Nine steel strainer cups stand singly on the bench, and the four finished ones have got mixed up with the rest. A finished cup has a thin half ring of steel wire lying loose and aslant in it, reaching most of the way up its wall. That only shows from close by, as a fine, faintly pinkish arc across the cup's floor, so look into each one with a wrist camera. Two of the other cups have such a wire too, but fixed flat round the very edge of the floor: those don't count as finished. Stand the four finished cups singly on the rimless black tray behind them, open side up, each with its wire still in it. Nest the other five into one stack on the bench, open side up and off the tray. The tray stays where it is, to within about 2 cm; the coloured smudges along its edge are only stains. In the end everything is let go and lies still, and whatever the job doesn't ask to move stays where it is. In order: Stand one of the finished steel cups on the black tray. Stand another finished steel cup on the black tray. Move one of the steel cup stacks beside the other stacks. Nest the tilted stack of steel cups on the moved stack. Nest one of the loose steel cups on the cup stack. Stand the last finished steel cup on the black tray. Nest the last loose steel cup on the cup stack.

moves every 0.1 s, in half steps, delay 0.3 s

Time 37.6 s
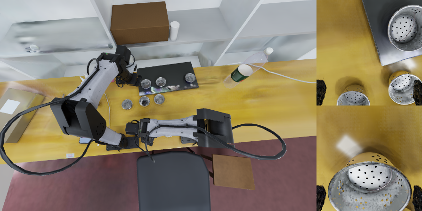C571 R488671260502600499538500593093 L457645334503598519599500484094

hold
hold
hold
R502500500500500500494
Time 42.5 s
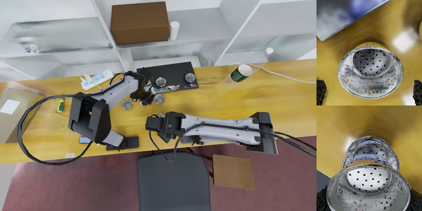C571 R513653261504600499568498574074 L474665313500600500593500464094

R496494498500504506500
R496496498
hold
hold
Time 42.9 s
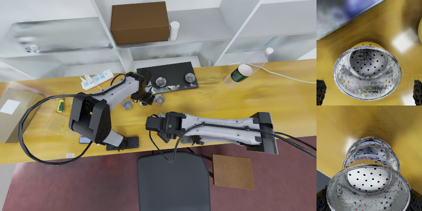C571 R513653261503600500568498573074 L475666312500600500594500465094

hold
hold
R504502500 L498502502
R510504503 L498504502
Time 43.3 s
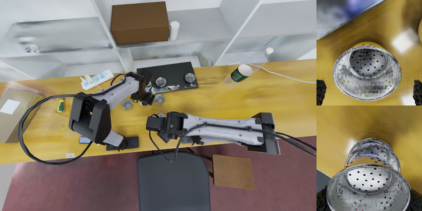C571 R513653261501600500569499572074 L474666312500600499594500466094

R508506503 L498508502
R506508502 L496510504
R502506502 L496510506
R500508502 L496510506
R500506502 L496512506
R500506502 L496512504
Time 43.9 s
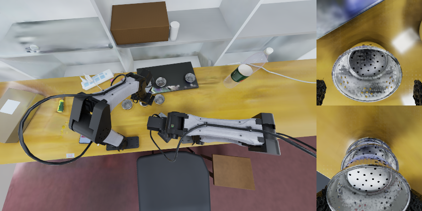C571 R514654261501600500570499572074 L474667312500600500594500466094

R500506502 L496514504
R500506502 L496514504
R500506502 L496514504
R500506502 L498514504
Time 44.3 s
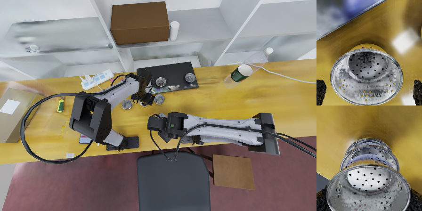C571 R514654262501600500570499571074 L475668312500600500594500466094

R502508502 L498514506
R502512502 L498514506
R502510502 L496512504
R500506502 L496508504
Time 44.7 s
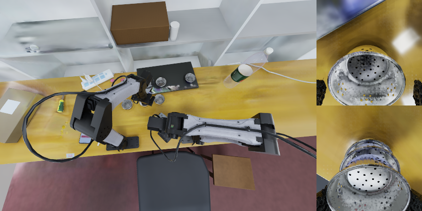C571 R514655262501600500570499571074 L475669312500600500594500466094

L496504504
L496504504
L496504504
L496504504
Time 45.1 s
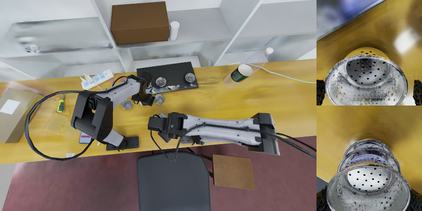C571 R514656262501600500570499571074 L475671312500600500594500466094

L496502504
L496502502
L496500502
hold
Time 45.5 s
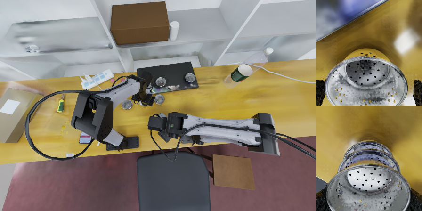C571 R514656262501600500569500572074 L475671312500600500594500466094

hold
hold
hold
R500500498500500498520 L500500502500502500494
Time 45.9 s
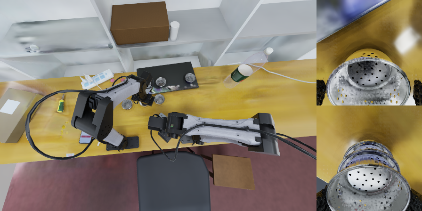C571 R514656262501600500569500572074 L474671312500600499594500465094

R500500498500500498520 L500500500500502500494
R500500498500500500514 L500500500500500500488
L500500500500500500488
L500500500500500500488
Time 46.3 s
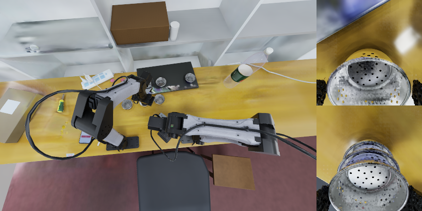C571 R514656262501600500569499572086 L474671312500600499594500465090

L500500500500500500488
L500500500500500500488
L500500500500500500488
L500498500500500500494
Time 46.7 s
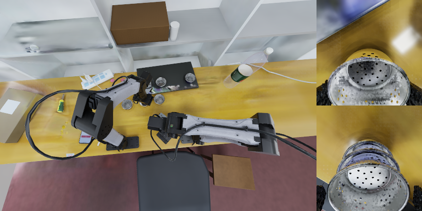C571 R514657262501600500569499572093 L474671312500600499593500464075

L500500500500500500494
R500466500 L500450500500500500494
R500432500 L500402500500500500504
R527428516502504502500 L509382491500504500500
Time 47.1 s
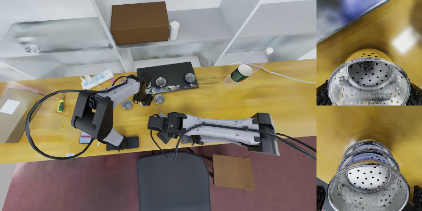C571 R514657262501600500569499572093 L474671312500600499593500464074

R556442529504506502500 L516382477500506500500
R591468538504508496500 L516398453498510502500
R580484527503502492500 L512428451494508503500
R582494525501498488500 L521442442494508501500
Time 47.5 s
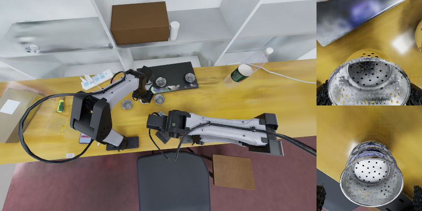C571 R513649263497600501570502571093 L475662315501600501593500464074

R584496531501496490500 L529448438496506502500
R593492540503498492500 L542446429500508500500
R574492524502494494500 L533452443
R573492520503488492500 L531454444502502498500
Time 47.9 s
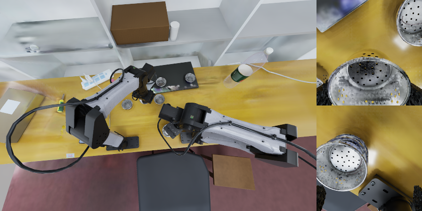C571 R523646269495600502575502566093 L478654309499600499591500458074

R576494522501488492500 L531458440500500500500
R590492534500494494500 L540458431498502500500
R569494520500490494500 L533460441
R565494517500482496500 L531458444500498498500
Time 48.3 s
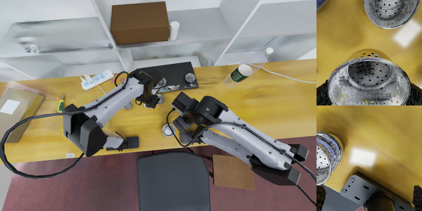C571 R534644275494600505579502561093 L485650302499600499588500452074

R563490519500480498500 L533454443502498496500
R576488530500490500500 L542450435502502496500
R550486520500484502500 L533454445
R546482526504480504500 L531454446502498496500
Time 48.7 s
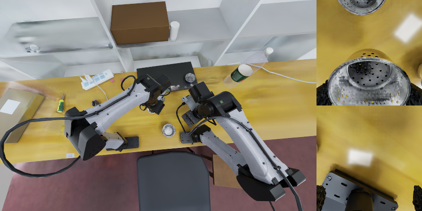C571 R546643282496600508583499556093 L491648293498600498586501448074

R549478536503480506500 L529456442500498498500
R564476545505488506500 L538452433500502498500
R545480540507486507500 L529456446
R546480546512484505500 L527460446500498498500
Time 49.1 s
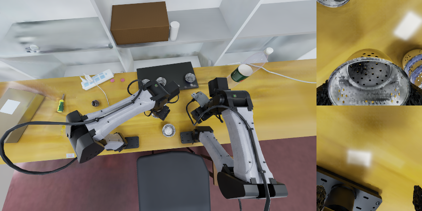C571 R558642285497600508584498554093 L498646286498600499583501444074

R552480552514488505500 L527464442498500500500
R569474562516494505500 L536462433498502500500
R554478553514492503500 L527468446
R554480553514492503500 L522486450498498504500
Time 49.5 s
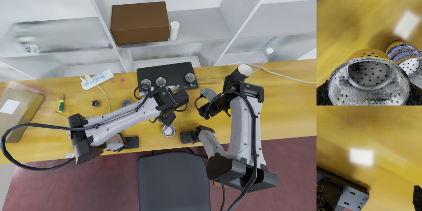C571 R567641289494600506585502553093 L504642278500600500580500440074

R560478555514494503500 L520500450496500506500
R571476558514498503500 L527506444498502504500
R560482551514496503500 L526502454
R548482546514496503500 L516502473
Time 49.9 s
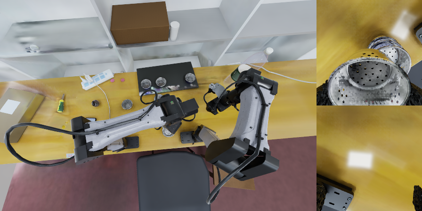C571 R577640295492599508586502551093 L510639270501600501578500437074

R541484542512496503500 L511506489500494498500
R541484542510498503500 L510508495500494496500
R535486535510498503500 L507512493
R530486531510498503500 L503516492
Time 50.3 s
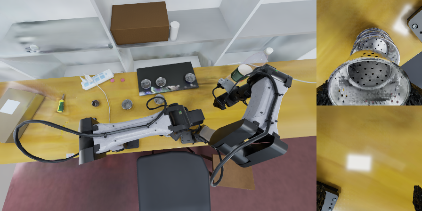C571 R586638300491599511587502549093 L512642264498600500576502434074

R526488528510498503500 L503514492
R522488528508498503500 L505510492
R522490526508498503500 L505508492
R522490524508498501500 L503508492
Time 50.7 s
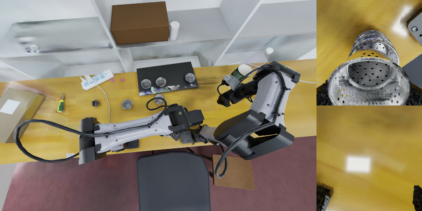C571 R591637304491599512588502548093 L513644264498600500576501435074

R522490524508498501500 L503510492
R516490521508498501500 L503508492
R512490521508496503500 L503504492
R509492517508496503500 L501502492
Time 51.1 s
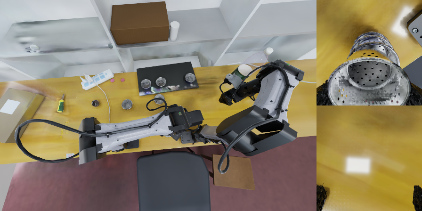C571 R594637305490599513588502547093 L513645264499600500576501435074

R509492517508498503500 L501502492
R507492515506498502500 L501502492
R507492515506498502500 L501502492
R505494512 L501500492
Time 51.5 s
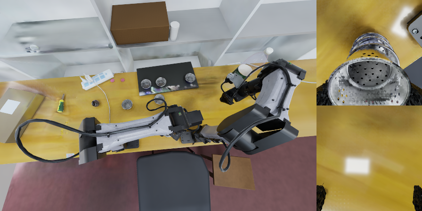C571 R595637306490599514588502548093 L513645264499600500576501435074

R501498506 L500500494
hold
hold
hold
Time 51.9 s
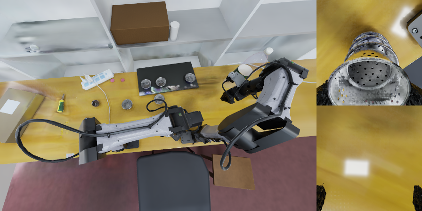C571 R596636308490598516588502548093 L513646264499600500577501436074

hold
L499502494
L499502490
L499504492
L500502496
L502502500
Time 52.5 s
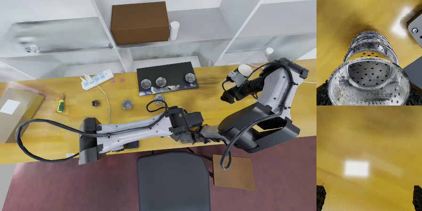C571 R595636308489598516587502549093 L513646263498600500577501436074

L502500500
L502500500
L502502500
hold
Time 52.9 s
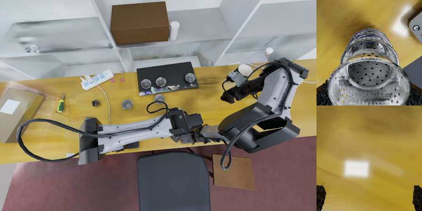C571 R595636308489598516587502549093 L513647262498600500577501436074

L502502500
hold
L500504500
L500504500
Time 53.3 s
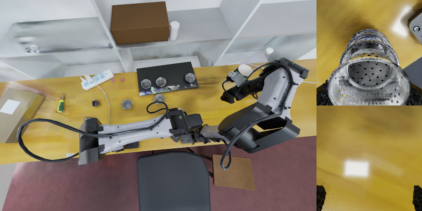C571 R595636308489598516587502549093 L513648262498600500577501436074

L500508500
L502504500
hold
L504496500
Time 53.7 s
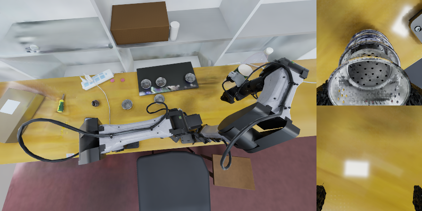C571 R595636308489598516587502549093 L513649262498600500577501436074

L502496500
hold
hold
hold
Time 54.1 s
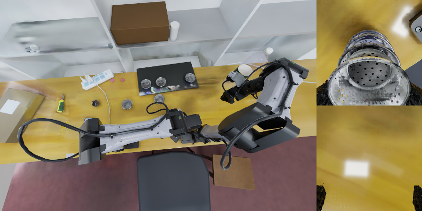C571 R595636308489598516587502549093 L513650262498600500577501436074

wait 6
L502498500500502498521
L502498500500502500521
L502498500500500500514
L500498502
hold
hold
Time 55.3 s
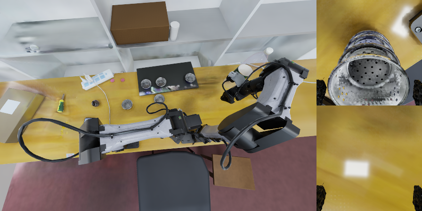C571 R595636308489598516587502549093 L513650262498600500577501436094

R472508502498500498500 L500470500
R441514505 L500440500
R417522503494502498500 L498416500
R404522498494502496500 L469426509498494504500
R410520497495506494500 L438446519497488510500
R414522497495510494500 L415460527495482514500
